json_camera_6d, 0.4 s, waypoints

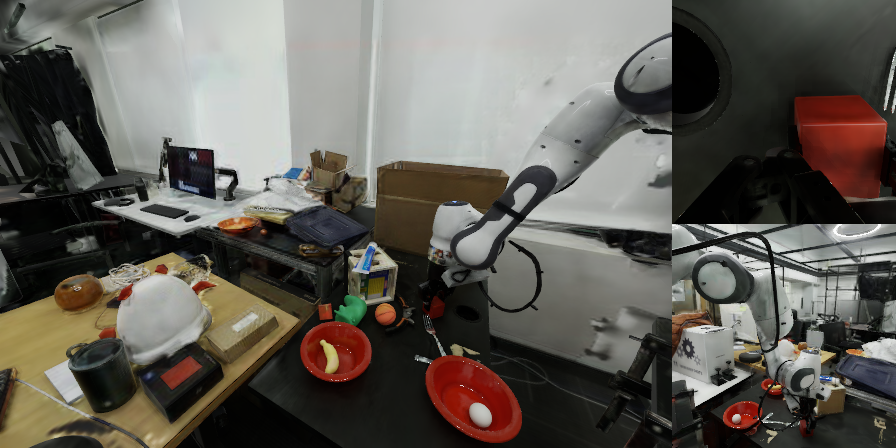R 315 262 800, -1 93 36, -94 11 -31, 46. Camera 563, 1 -93 -36
{"arm": {"position": [0.315, 0.262, 0.800], "rotation": [0.332, 0.347, -0.877, -0.943, 0.108, -0.314], "gripper": 0.046}}

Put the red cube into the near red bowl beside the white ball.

{"arm": {"position": [0.316, 0.261, 0.798], "rotation": [0.327, 0.340, -0.882, -0.945, 0.105, -0.309], "gripper": 0.027}}
